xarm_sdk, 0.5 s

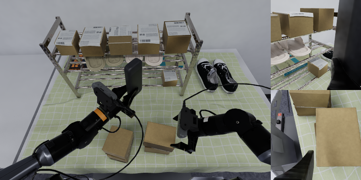R 184 -126 207, 15 58 -80, 97 -23 1, 99. L 293 33 336, 74 -68 -1, -68 -74 0, 24. Camera -5 7 749, 58 3 -82, 0 -100 -3
right.set_servo_cartesian([183.7, -125.7, 206.9, 179.3, -36.6, 76.9])
right.set_gripper_position(845)
left.set_servo_cartesian([292.9, 32.7, 336.3, 155.0, -89.6, -17.6])
left.set_gripper_position(204)

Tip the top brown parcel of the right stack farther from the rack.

right.set_servo_cartesian([184.6, -114.8, 193.8, 180.5, -27.3, 76.6])
right.set_gripper_position(850)
left.set_servo_cartesian([292.9, 32.7, 336.4, 153.8, -89.6, -16.4])
left.set_gripper_position(0)
